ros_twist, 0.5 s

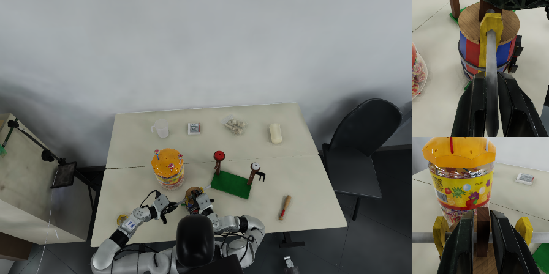R 269 17 183, 87 47 -15, 47 -88 0, 12. L 224 104 160, 40 -77 -49, -89 -46 1, 10. Camera -106 -13 1159, 57 -3 -82, -5 -100 0

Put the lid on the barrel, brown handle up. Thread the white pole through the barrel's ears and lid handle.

right_twist: {linear: {x: 0.000, y: 0.000, z: 0.000}, angular: {x: 0.00, y: 0.00, z: 0.00}}
right_gripper: {position: 0.012}
left_twist: {linear: {x: 0.015, y: -0.029, z: -0.001}, angular: {x: 0.00, y: 0.00, z: 0.00}}
left_gripper: {position: 0.000}
